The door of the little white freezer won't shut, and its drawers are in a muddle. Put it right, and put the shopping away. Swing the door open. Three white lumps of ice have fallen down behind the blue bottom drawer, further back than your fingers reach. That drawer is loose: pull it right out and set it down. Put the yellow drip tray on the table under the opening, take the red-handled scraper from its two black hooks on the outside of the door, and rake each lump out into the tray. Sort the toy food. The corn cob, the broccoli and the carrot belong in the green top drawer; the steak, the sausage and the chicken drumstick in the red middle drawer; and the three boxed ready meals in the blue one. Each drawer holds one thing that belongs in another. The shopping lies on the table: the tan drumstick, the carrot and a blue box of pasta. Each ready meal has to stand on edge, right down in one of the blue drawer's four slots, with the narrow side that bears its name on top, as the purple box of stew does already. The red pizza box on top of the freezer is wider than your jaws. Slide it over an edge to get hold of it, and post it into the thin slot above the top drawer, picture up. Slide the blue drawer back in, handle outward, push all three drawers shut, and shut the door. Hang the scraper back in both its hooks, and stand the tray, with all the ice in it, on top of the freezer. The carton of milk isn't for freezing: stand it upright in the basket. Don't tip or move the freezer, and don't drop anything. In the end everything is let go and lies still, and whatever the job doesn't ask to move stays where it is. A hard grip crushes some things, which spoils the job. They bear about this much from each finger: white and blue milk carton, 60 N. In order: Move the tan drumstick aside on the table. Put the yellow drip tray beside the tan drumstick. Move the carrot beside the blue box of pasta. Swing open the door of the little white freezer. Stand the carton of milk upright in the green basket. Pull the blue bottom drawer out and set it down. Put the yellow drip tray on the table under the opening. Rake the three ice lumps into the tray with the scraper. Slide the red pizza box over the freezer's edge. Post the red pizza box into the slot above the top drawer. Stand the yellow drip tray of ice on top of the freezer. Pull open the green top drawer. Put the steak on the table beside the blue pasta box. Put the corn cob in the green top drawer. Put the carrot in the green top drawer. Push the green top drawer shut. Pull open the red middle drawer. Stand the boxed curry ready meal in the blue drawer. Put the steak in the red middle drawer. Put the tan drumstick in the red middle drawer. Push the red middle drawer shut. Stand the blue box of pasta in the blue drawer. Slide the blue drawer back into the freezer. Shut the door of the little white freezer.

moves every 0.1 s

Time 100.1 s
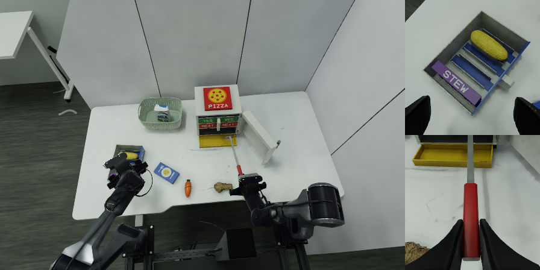C561 R535739333483554583598504517014 L420719332463580547581504558078

R482516525499514493490 L503494508504499498500
R490506519500509497490 L503495508504500498500
R497502510500505498490 L502495508503500498500
R502500504 L502496507
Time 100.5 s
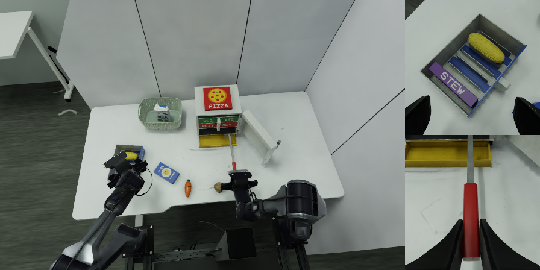C561 R531743338493555583600501507014 L421718333464579549581501559078

R503499502 L501497504
R502499502
R502498502
R501498501
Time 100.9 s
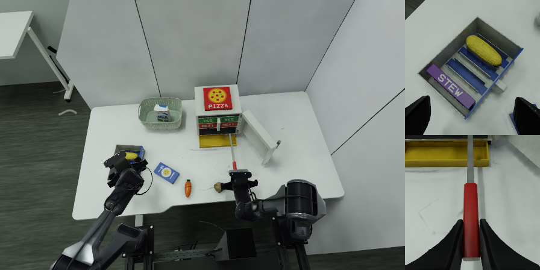C561 R532743338494555583600500507014 L421717334464579550581500559078

hold
hold
hold
hold
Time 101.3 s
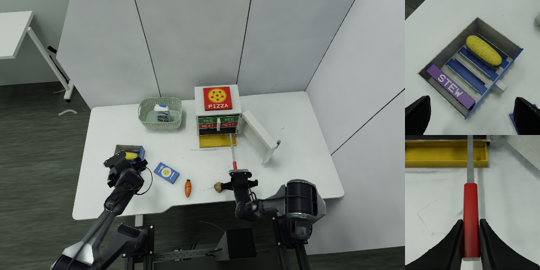C561 R532743338495555583600500506014 L421717334464579550581500559078

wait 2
R500500515
R499499530
R498500529
R496502531500497500490
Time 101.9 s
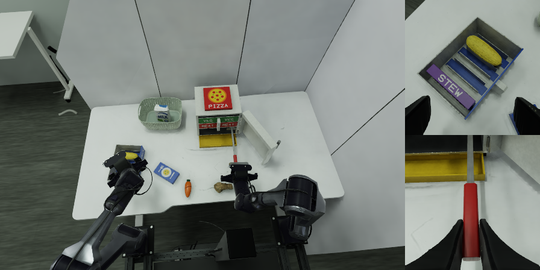C561 R532741346497554584600501504014 L421717334464579550581500559078

R496504535499497500490
R496504539499497500490
R495503540499497499490
R495503541499497499490
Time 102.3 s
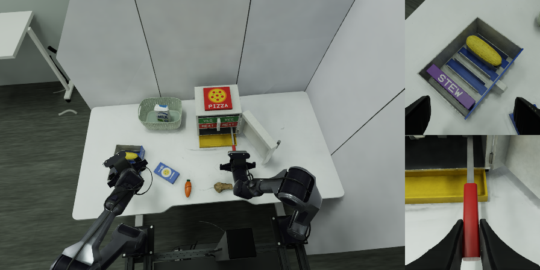C561 R532742360496554584600501504014 L421717334464579550581500559078

R496503540499497499490
R496503540498497499490
R496503541498497499490
R496504538498497499490
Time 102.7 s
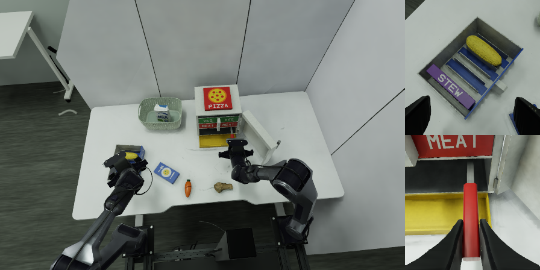C561 R531742374496554584600501504014 L421717334464579550581500559078

R496513526499497500490
R496522515499497500490
R496522491
R496515473
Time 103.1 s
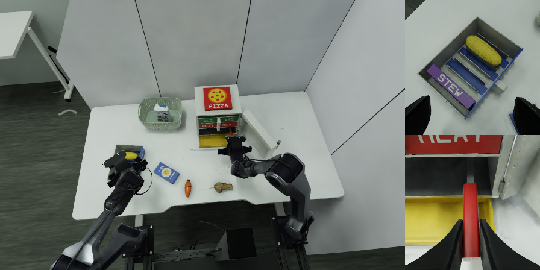C561 R531747377495555583600500506014 L421717334464579550581500559078

R498508474
R497504469
R498501463
R499500463
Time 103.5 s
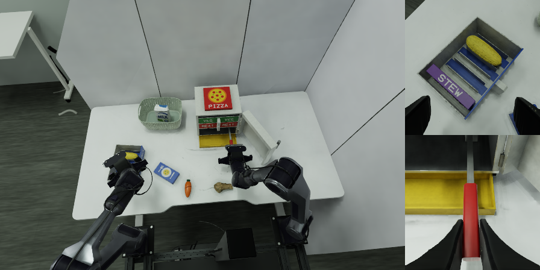C561 R531749367495555584600499507014 L421717334464579550581500559078

R500500461
R501500461
R502500464
R502500468
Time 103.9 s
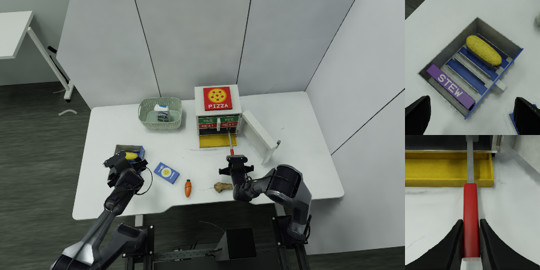C561 R531749355494554584600499507014 L421717334464579550581500559078

R502500473
R502500476
R502500483499501501490
R502500486
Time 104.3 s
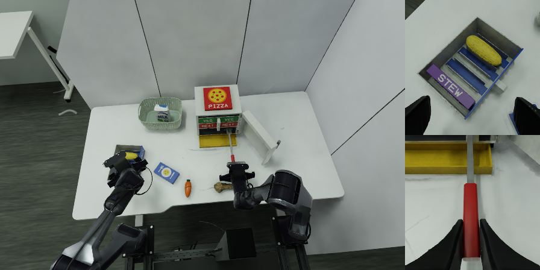C561 R531749348495554584600500507014 L421717334464579550581500559078

R502500487
R503501487
R503500488
R503500489
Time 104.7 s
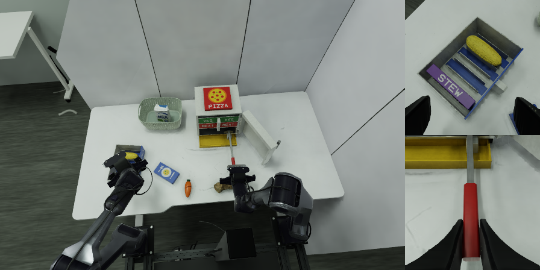C561 R531749345495555584600500506014 L421717334464579550581500559078

R502500489
R502500490
R502500493
R503500496
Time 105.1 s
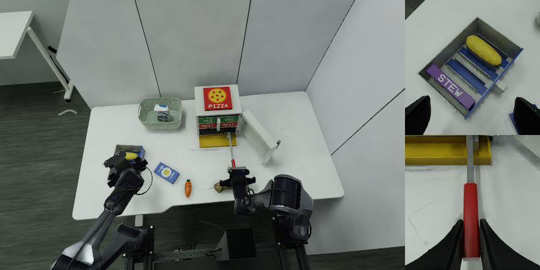C561 R531749343495555584600500506014 L421717334464579550581500559078

R503500497
R503500497
R502500498
hold
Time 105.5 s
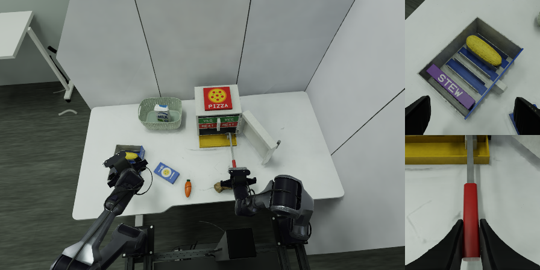C561 R532749343495555584600500506014 L421717334464579550581500559078

hold
hold
hold
R490489500500497500490
R481478501500495500490
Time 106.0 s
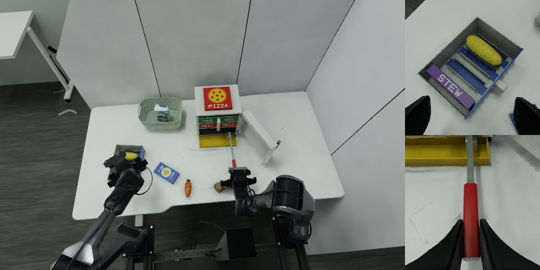C561 R531747343494554584600501507014 L421717334464579550581500559078

R475481513500494499490
R473490525499493499490
R476497530499494499490
R483499537499495499490
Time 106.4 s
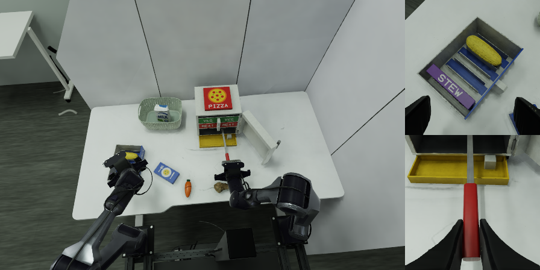C561 R524742349490554584599501511014 L421717334464579550581500559078

R489501541499496499490
R494502544499497499490
R495503531499497499490
R495503531499497499490
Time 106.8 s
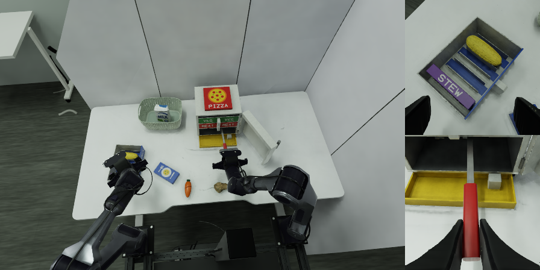C561 R522742361489554583599501512014 L421717334464579550581500559078

R495502536499497499490
R495501544
R495501533
R495507529
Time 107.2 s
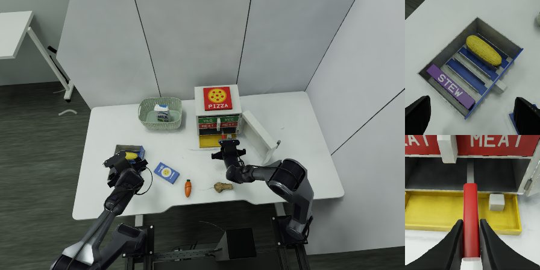C561 R522742372489554583599502512014 L421717334464579550581500559078

R496513530
R496518513
R497520494
R497514474
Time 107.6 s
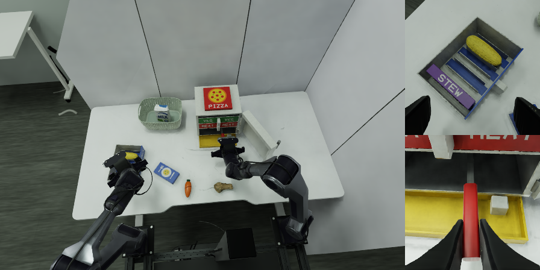C561 R522747376488555583599501513014 L421717334464579550581500559078

R497508463
R497504463
R498501462
R500500461
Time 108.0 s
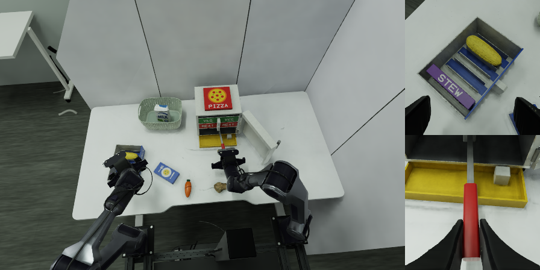C561 R521749362487555583599499516014 L421717334464579550581500559078

R500500463
R500500467
R500500473
R501500477
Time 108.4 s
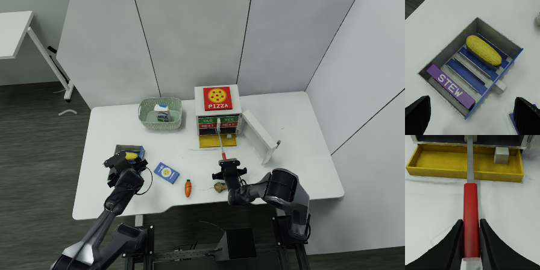C561 R522749351487555583599500516014 L421717334464579550581500559078

R501500484
R501500488
R500500489
R500499490
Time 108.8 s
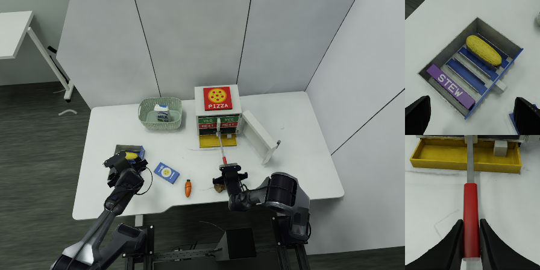C561 R522749346487555583599500515014 L421717334464579550581500559078

R500500491
R500500492
R500500492
R500500492
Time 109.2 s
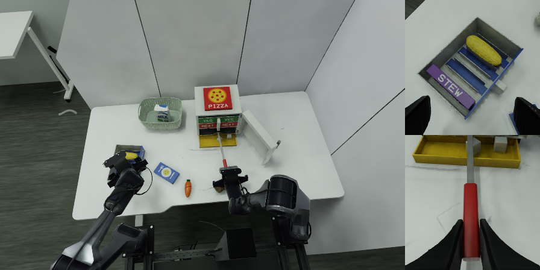C561 R522749343487555583599500515014 L421717334464579550581500559078

R500500494
R500500497
hold
hold
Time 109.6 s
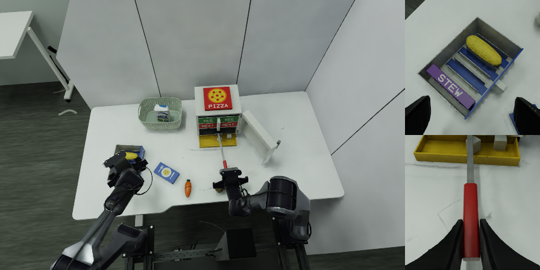C561 R522749342488554583599500515014 L421717334464579550581500559078

hold
R493488500
R485478499499499500490
R473480507499497499490
R464489515499495499490
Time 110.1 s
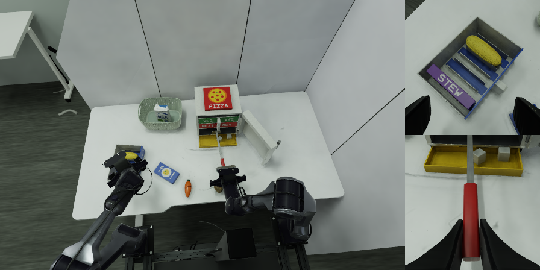C561 R517743343487554583599501515014 L421717334464579550581500559078

R465497517499494499490
R478501527499496499490
R489503536499497499490
R494502541
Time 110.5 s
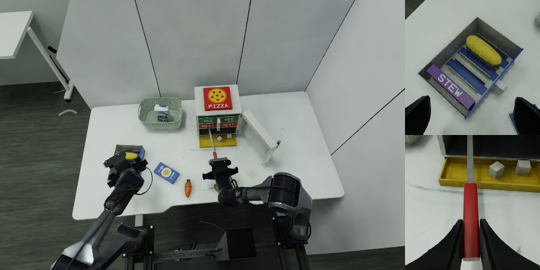C561 R511742352485554583599501517014 L421717334464579550581500559078

R494502543499497499490
R494502544499497499490
R494502543499497499490
R494502544500497499490
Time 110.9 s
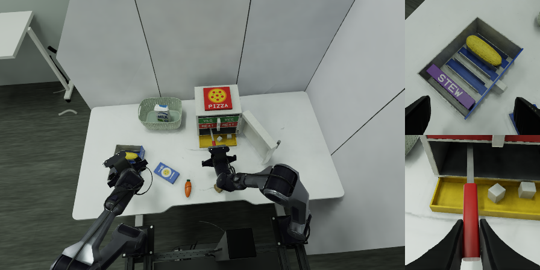C561 R510742366485554583599502517014 L421717334464579550581500559078

R494501545500497498490
R495501541500497498490
R495511529499497499490
R495520518499497499490
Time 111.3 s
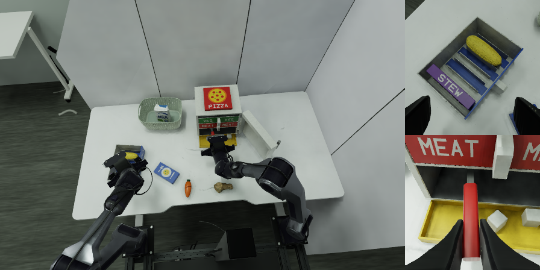C561 R510744377485554583599500517014 L421717334464579550581500559078

R495521494499497499490
R495516476
R497508476
R497504470
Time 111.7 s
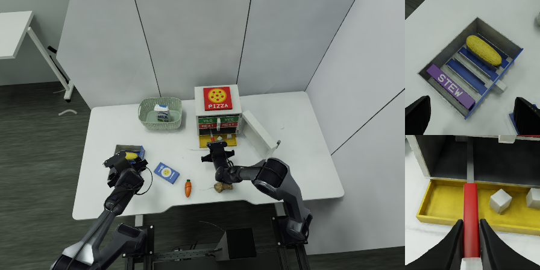C561 R510749371485555582598499518014 L421717334464579550581500559078

R497501466
R498500467
R498500465
R499500464
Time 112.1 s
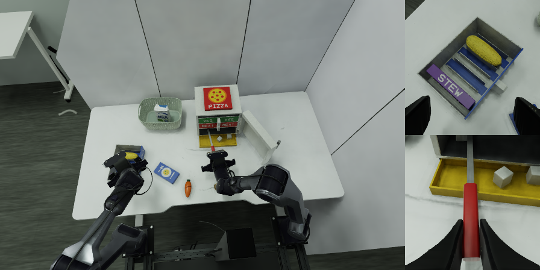C561 R510749360484555582598499520014 L421717334464579550581500559078

R499499467
R500499471
R500499476
R500499480
